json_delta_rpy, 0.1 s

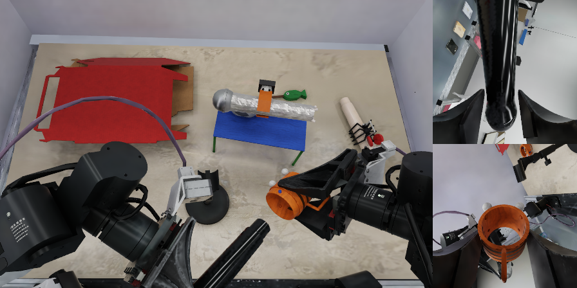R 160 -127 338, 48 74 -47, -46 -24 -85, 60. L -2 34 387, -50 -81 -32, -6 -33 94, 45. Camera 13 10 862, 41 -3 -91, 0 -100 3

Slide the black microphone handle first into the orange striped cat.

{"right": {"grip": 0.47}, "left": {"position": {"x": 2.7, "y": -1.7, "z": 0.0}, "rotation": {"roll": -0.1, "pitch": 0.2, "yaw": -0.5}, "grip": 0.20}}
